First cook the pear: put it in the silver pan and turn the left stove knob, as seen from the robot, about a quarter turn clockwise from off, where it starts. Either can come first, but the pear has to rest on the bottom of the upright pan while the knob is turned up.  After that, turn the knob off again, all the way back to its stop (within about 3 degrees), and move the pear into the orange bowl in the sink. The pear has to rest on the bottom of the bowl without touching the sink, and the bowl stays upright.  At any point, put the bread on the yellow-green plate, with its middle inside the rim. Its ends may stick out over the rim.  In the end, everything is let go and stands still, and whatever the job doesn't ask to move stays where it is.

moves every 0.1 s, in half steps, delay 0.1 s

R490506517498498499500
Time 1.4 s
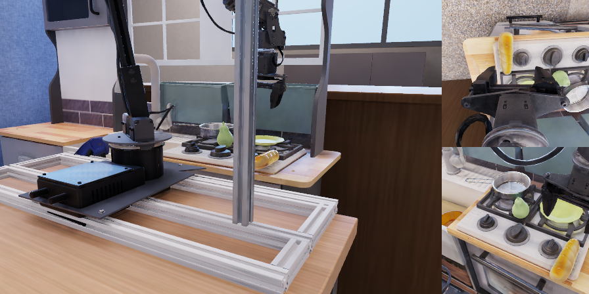C512 R518514423497599512415491552056

R481508535496494498500
R470514552495490497500
R465518563495488497500
R468518553496490498500
R467518555495490497495
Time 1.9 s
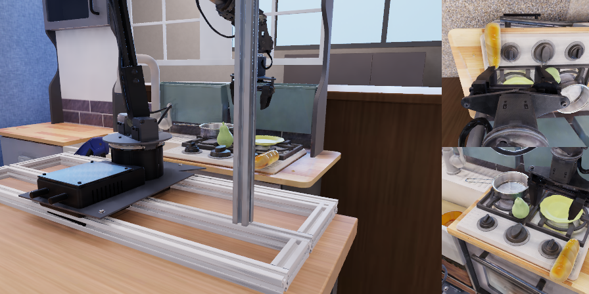C512 R512517435498600508413494548055

R464520561495488497495
R465520559494488499500
R470516554495490497500
R474514550496492498500
R475512543498492499500
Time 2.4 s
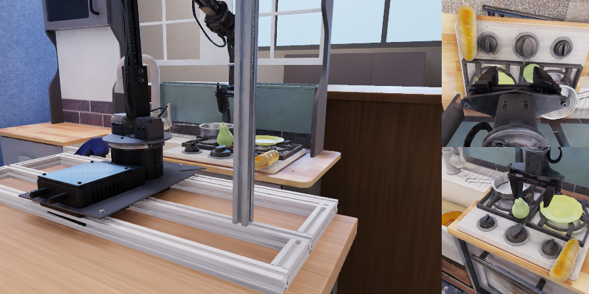C512 R505521446498600503410497543052

R481510535498492499500
R486508529499494497500
R490510522
R490512517498496499500
R490512515
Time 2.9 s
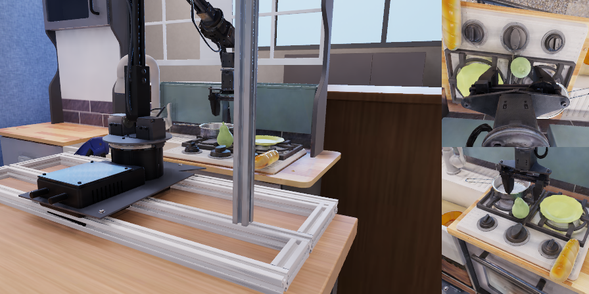C512 R502523451499600501408498539052

R493510514499498497500
R493510514
R490512515498496499500
R495508511
R497504507
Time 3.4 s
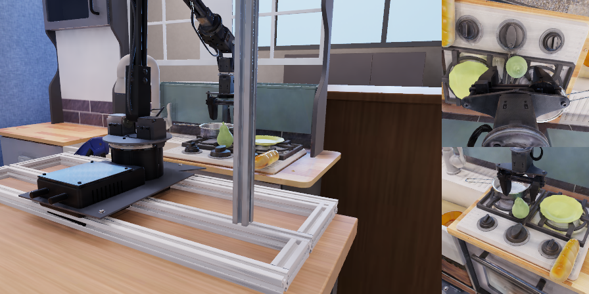C512 R501526453499600499407499537052

R497500505
R497500505
R497500505
R497500505
hold
hold
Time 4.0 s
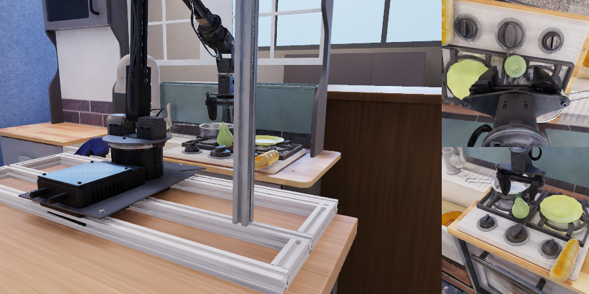C512 R501526454499600499407500537052

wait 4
R501510498
R500520496
R497524492
R497516492
R499514493
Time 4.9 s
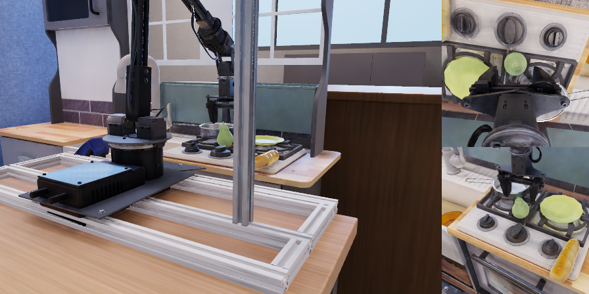C512 R501528455501600502407500537052

R498516495
R497522492
R497520492
R496518494
R496512494499500502494
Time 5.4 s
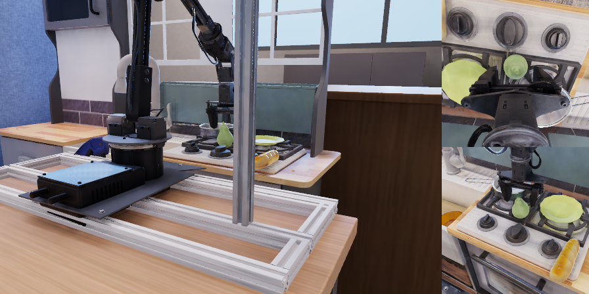C512 R501531455501600502407500537052

R497508492499500502494
R496504494499500502488
R496504494497500501488
R498502495497500501488
R498502495499500502488
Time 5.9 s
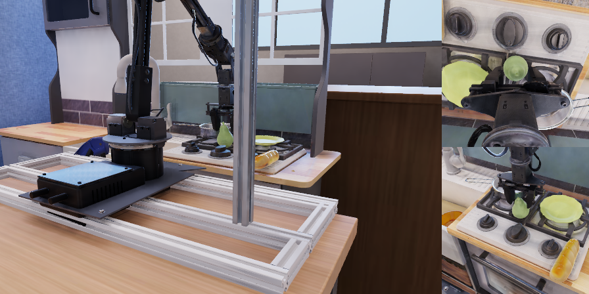C512 R501532455501600502407500537033

R498502495499500502488
R499502497497500501488
R499500497499502502488
R500500500500500500488
R501500498500500500489
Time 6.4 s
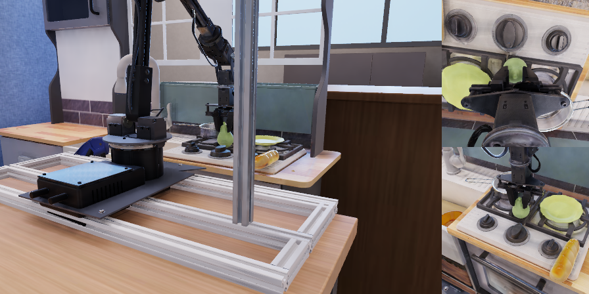C512 R501533454501600501407500537020

R500500500500500500490
R500500500500500500494
R498500499500500500494
R500500500500500500494
R500498500500500500504
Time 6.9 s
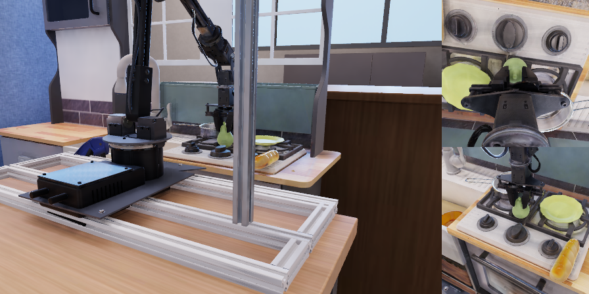C512 R501533454501600501407500537020

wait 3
R500476500
R500454500
R497434505497500507500
R500412518498500508500
R497432543500502509500
R489458564500500509500
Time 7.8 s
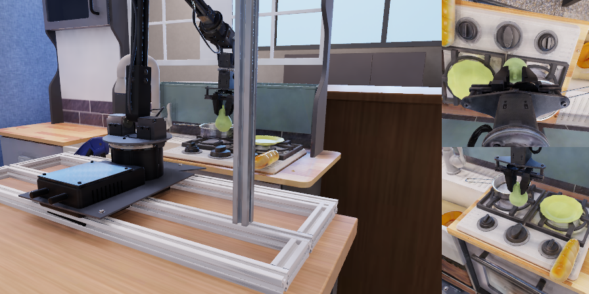C512 R500519456495600497407496537020

R488472563498500508500
R485494559495500511500
R487500556497500510500
R487502549497500507500
R490502540497500507500
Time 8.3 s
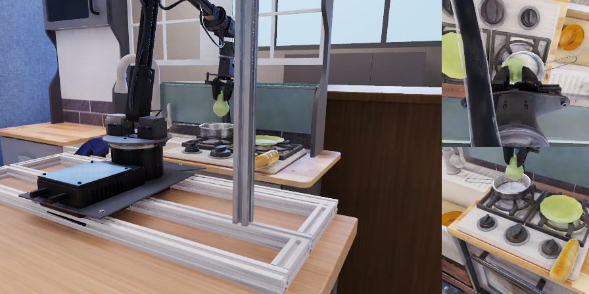C512 R498516470488599495408491537020

R492502530
R494510517
R494516508498500504500
R495516506497500505500
R497516507
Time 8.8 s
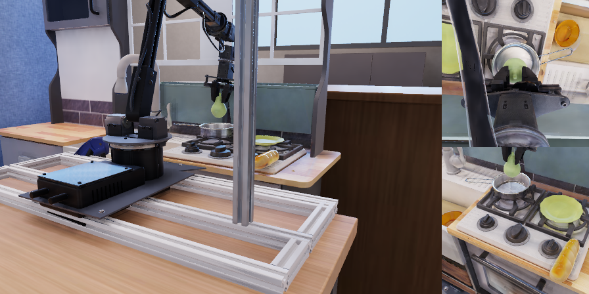C512 R497518474485599493408489537020

R497514510
R496512509501500503500
R497512510
R498506508
R499502506
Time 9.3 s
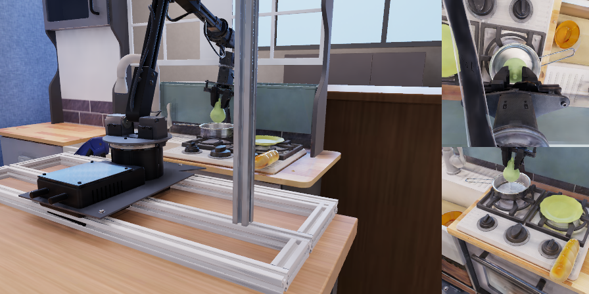C512 R497521474483598492408488537020

R497500505
R497500505
R497500505
R497500505
hold
hold
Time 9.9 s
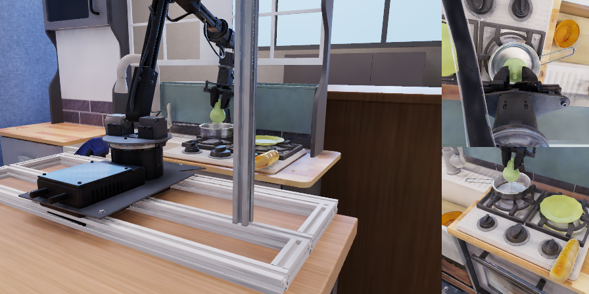C512 R497521475483598492408487537020

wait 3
R499514502
R496526503
R496530500
R496520498498498499500
R498516495
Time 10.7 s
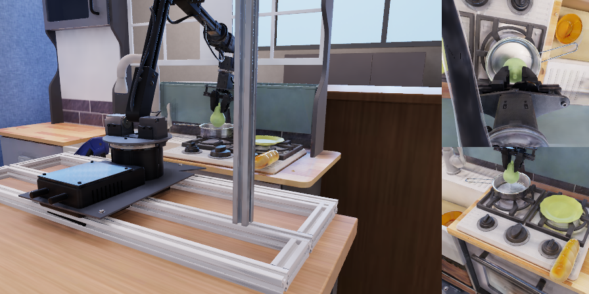C512 R497524477484599495408487537020

R498518495
R501520494
R500520496
R498520495
R498518495
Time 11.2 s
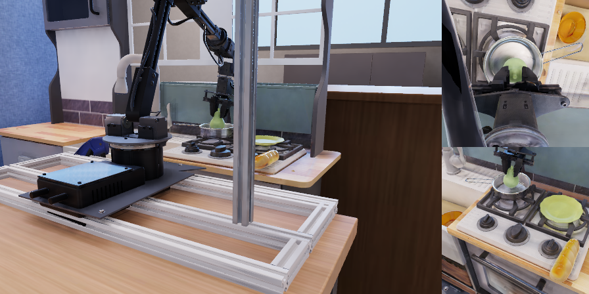C512 R496528477485599495408488537020

R498512495497500501527
R501508494497500501527
R501506494497500501518
R498504495
R500504496
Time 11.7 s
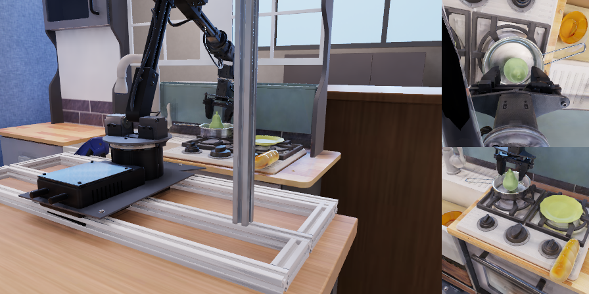C512 R496529477485599495408488537046

R501504494
R500502496
hold
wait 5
R500474500
R500450500501500498500
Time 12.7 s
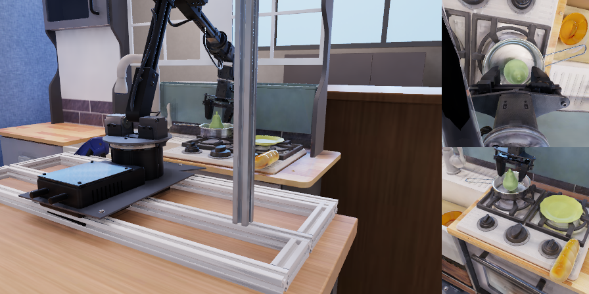C512 R496529476484598493408488537046

R485452475503500493494
R473460454506502487494
R477474460505500489493
R474498461504500491490
R472516451504500491492
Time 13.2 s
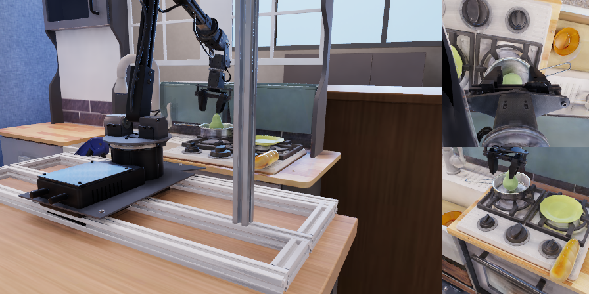C512 R491524468489599495407491537035

R466522442504500491500
R479508465503500493500
R481512466503500493494
R478524458504502491494
R472528451503500490500
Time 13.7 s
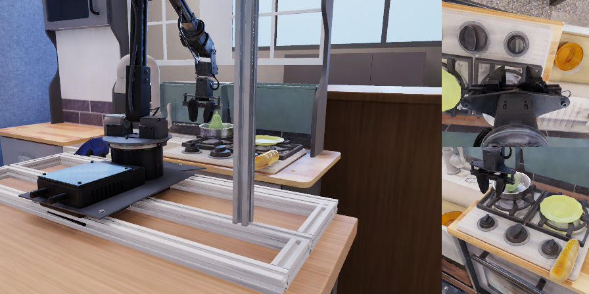C512 R484530456494600497407495537027

R483516472503500493500
R491518487503500495500
R498526495503500495500
R498528495503500495500
R497522496
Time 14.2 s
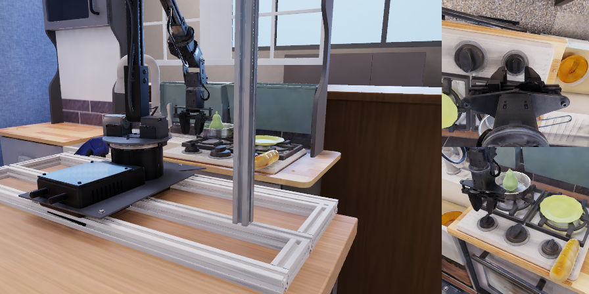C512 R482535452499600501407498537027

R499518497
R500516500
R500516500
R500516500
R500516500
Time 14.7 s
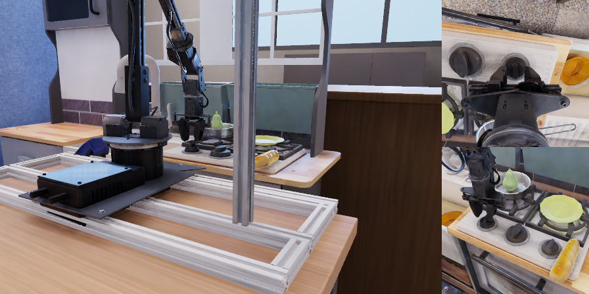C512 R481539452499600501407499537027

R500516500
R500510500501500498494
R500504500499500497494
R502502501501500498488
R501500503501500498489
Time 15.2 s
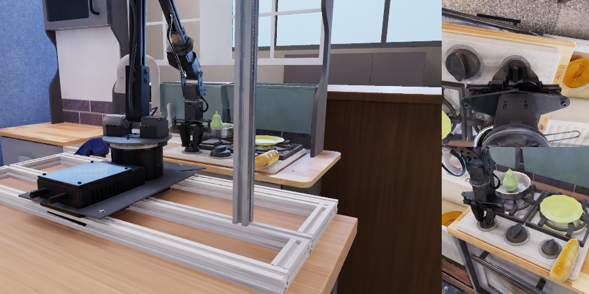C512 R481541452500600501407499537018

R502500501501500498491
R502500501501500498493
R499500502500500500495
R499500502500500500495
R500500500500500500495
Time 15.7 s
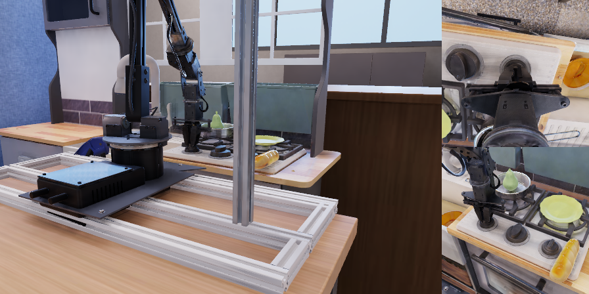C512 R481541452500600501409499542008

R500502500500500500495
R500500500500500500504
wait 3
R500500500500536500500
R499500502500572500500
R500500500500580500500
R500500500500582500500
R500500500500582500500
R500500500500584500500
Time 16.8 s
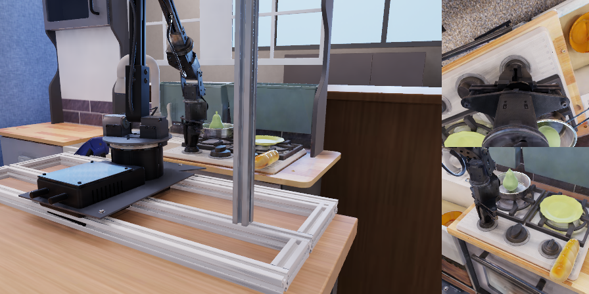C512 R481541452500600501457499590008

R499500502500584500500
R502500501500582500500
R500500500502582501500
R500500500502584501500
R500496500500546500500
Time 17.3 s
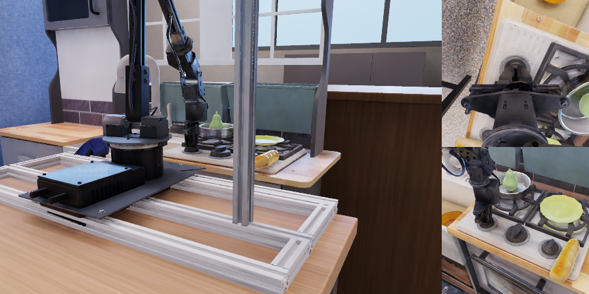C512 R481541452501600501534499594008

R502492501500510500500
R500482500502500501521
R500474500502502501521
R501484498499502502514
R500490500
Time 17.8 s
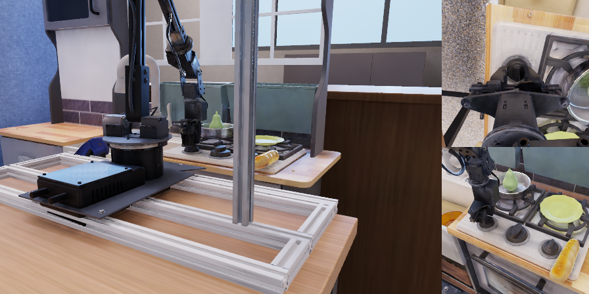C512 R481540451500600500538500593027

R500494500
R500494500
R500492500
R501494498
R500494500
R499496502
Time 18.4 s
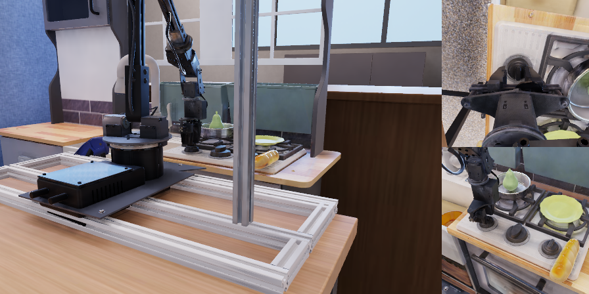C512 R481539451500600499538500593028

hold
hold
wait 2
R504484495500490500500
R510468494500480500500
R525476481500468500505
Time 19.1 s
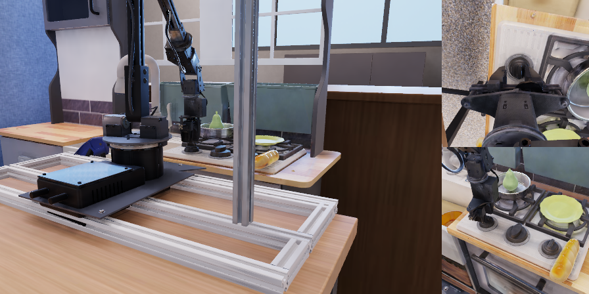C512 R482535450500600499527501596029

R542492469501464498505
R548500459500466500505
R548500456500464500500
R546502455498464499500
R545502457500466500500
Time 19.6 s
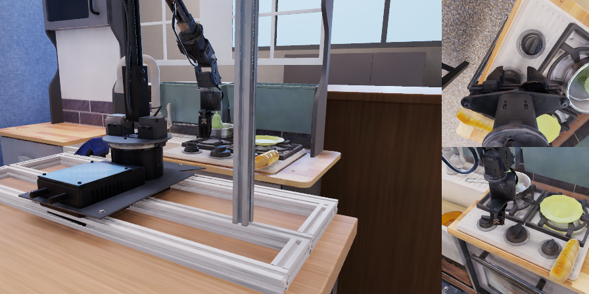C512 R492534443500600500495500600034

R546504455500464500506
R547504454498466499506
R545502457500466500506
R545502457500464500500
R544504455498466499500
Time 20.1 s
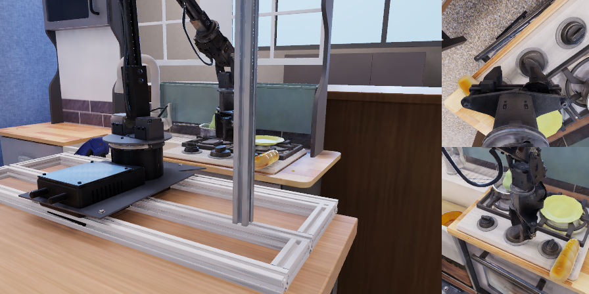C512 R504533433500600500459500591042

R543504456500466500500
R545504457499464502505
R543504461497468501505
R525504475498482499500
R522504477500484500500
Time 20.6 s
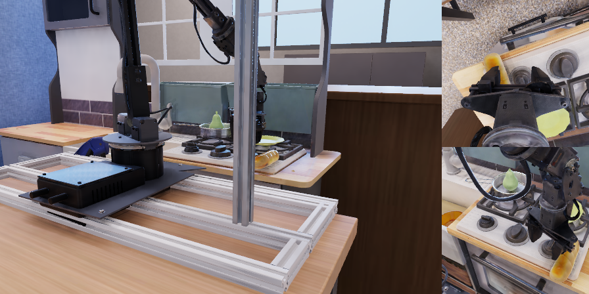C512 R513533423501600501433500574047

R522506477499476502500
R525506476497482501500
R519508483497488501500
R510512489499488502500
R506518492499486502500
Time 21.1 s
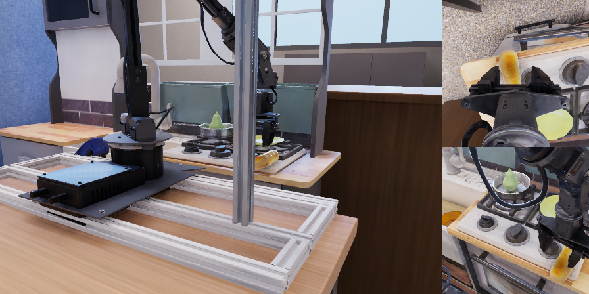C512 R517534420500600500422500563047

R506518492500488500500
R505520494500488500500
R505520494500488500500
R504518495498490499500
R502514496
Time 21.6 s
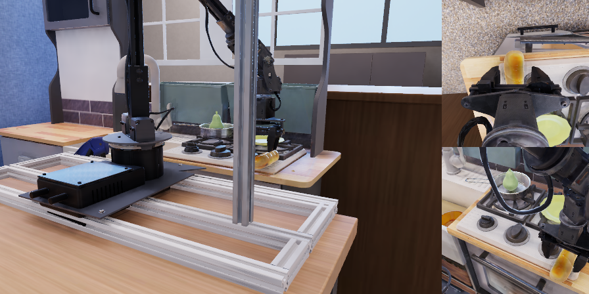C512 R519536419501600500417501555047

R499508497
R500508496
R500508496
R499508497
R499504497
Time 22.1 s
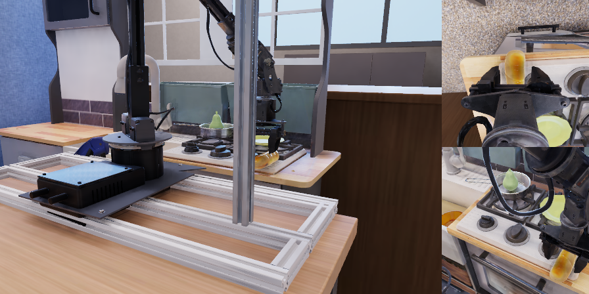C512 R519537419501600501416501555047

hold
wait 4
R498510499
R499518497
R499520497
R500512500
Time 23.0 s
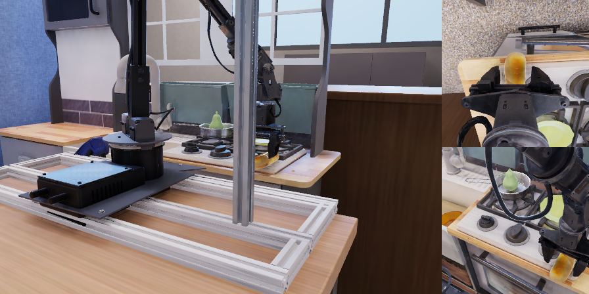C512 R519540419501600500416501555047

R500510500
R499512502
R498514499
R500514500
R500510500
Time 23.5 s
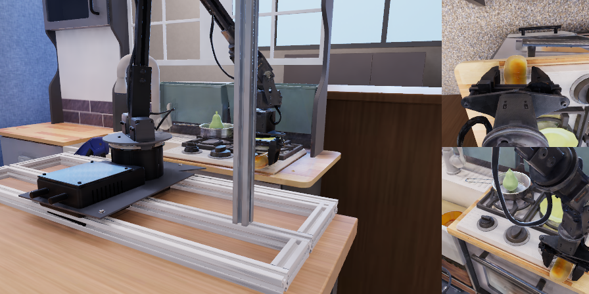C512 R519543419501600500416501555047

R500504500501500503494
R497502501501500503494
R499500502500500500488
R499498502500500500488
R497500501500500500488
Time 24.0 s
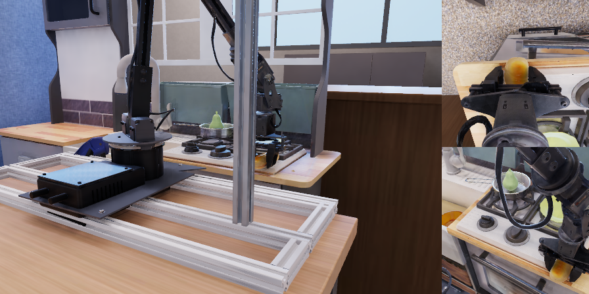C512 R519544419501600500416501554033

R499500502500502500488
R499498502500500500488
R499500502500500500488
R500500500500500500488
R500500500500500500494
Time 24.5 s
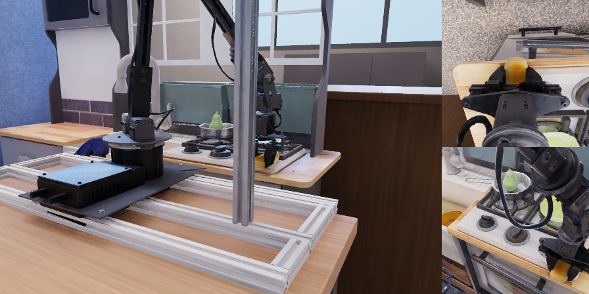C512 R519544418501600500416501554029

R500500500500500500494
R500500500500500500494
R500500500500500500504
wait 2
R500476500
R500452500
R500442527
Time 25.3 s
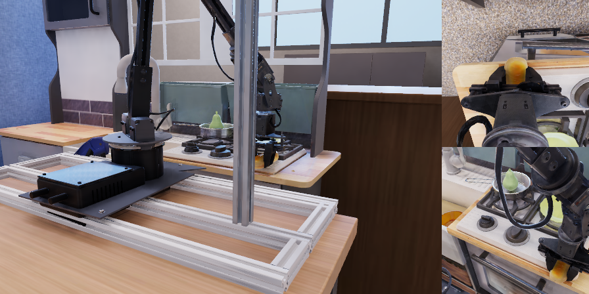C512 R517540418497600499416499554029

R509438555
R509456573
R507474579
R504484575
R504490566
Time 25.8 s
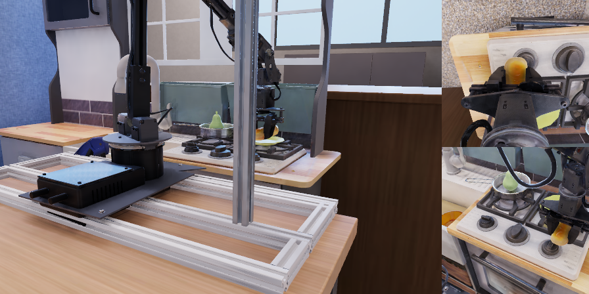C512 R520531435501600501416500555029

R504492557
R503492550
R502492538
R501494529
R501494521
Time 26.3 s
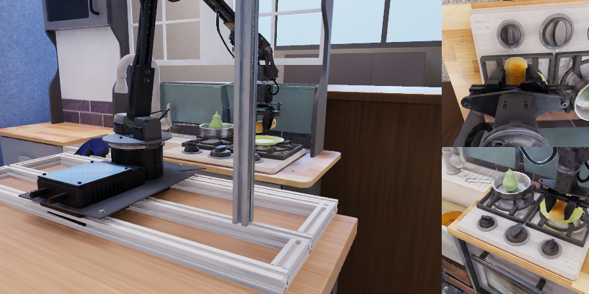C512 R520530444501600501416500554029

R501502516
R502506514
R502506514
R502506514
R504506515
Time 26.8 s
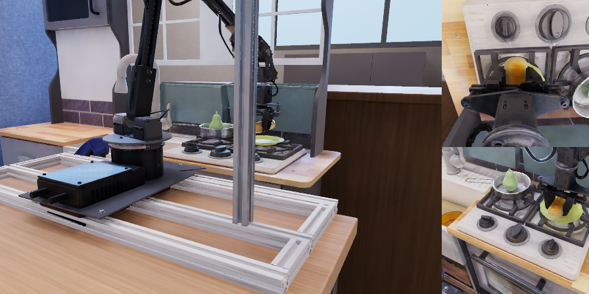C512 R520531447500600500416500554030

R503506517
R501502512
R501500507
R503498504
R503498504
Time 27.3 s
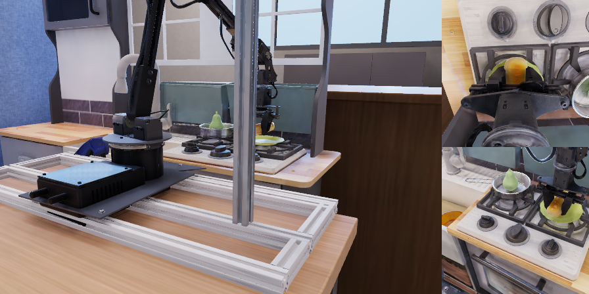C512 R520532449499600500416500554030

R503498504
R503498504
R503498504
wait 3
R498510499
R499516497
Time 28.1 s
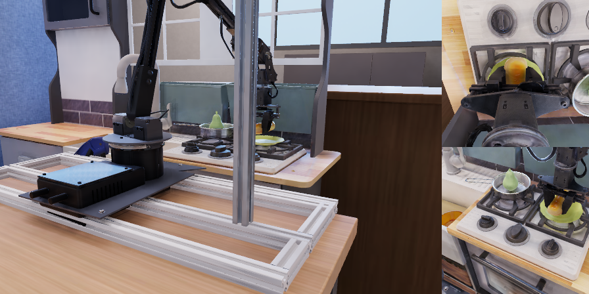C512 R521532450500600500416500554030

R498518495
R496510498
R497512496
R497516496
R497518496
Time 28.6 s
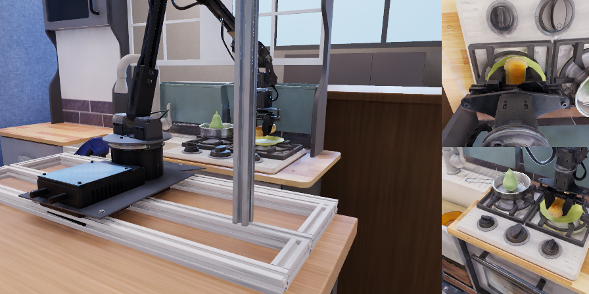C512 R521535450501600501416500554030

R497518496
R496510498499500502518
R497504496499500502518
R497502496500500500511
R497502496
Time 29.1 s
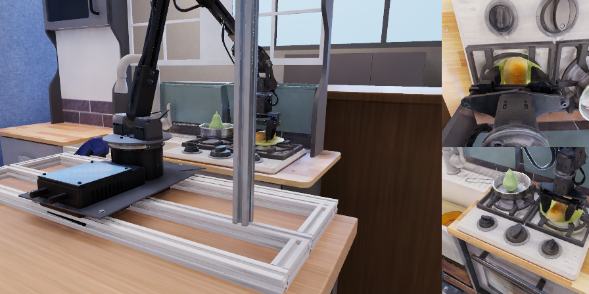C512 R521536450501600501416500554046

R495504496
R497502496
hold
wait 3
R500474500
R500448500
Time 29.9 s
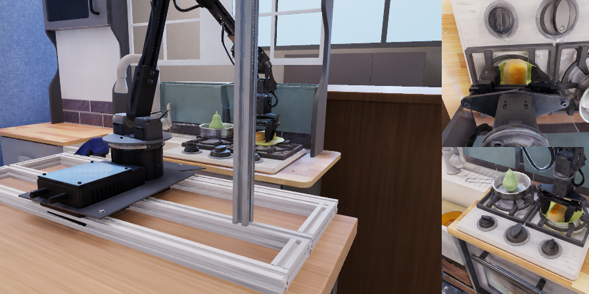C512 R520536449499600499416500554046

R494450499499514502500
R492452503501530498500
R477476502500536500500
R464490505500536500500
R458498504500534500494
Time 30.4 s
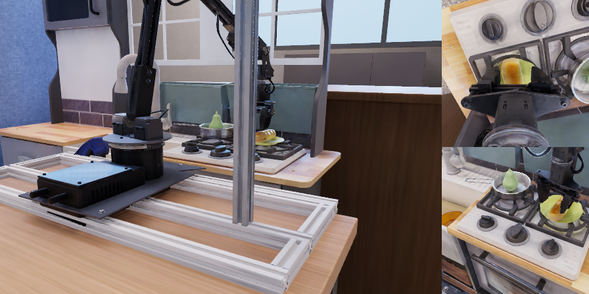C512 R517529450500600500433500574046

R453504502500534500494
R454506503500536500494
R454506504500536500500
R454506503501534498500
R454504503503534499500
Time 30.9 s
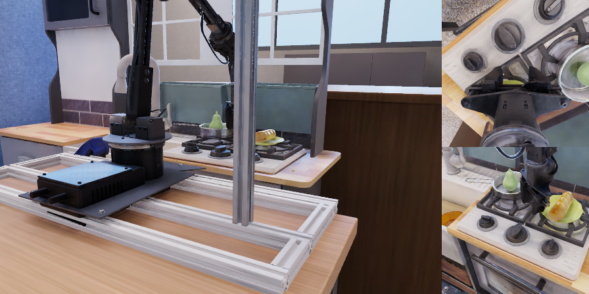C512 R505531450499600499462501592039

R453504502500536500495
R454506504500536500495
R454506504503534499494
R453506502503534499500
R453506502500534500500
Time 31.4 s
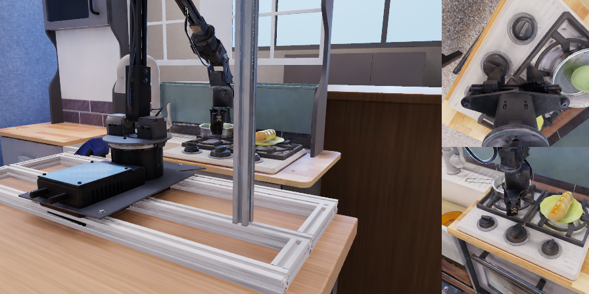C512 R493534450500600499499501600031

R454504504500534500500
R454506504502536501495
R456506503502534501495
R471502501500520500500
R481508502500518500500
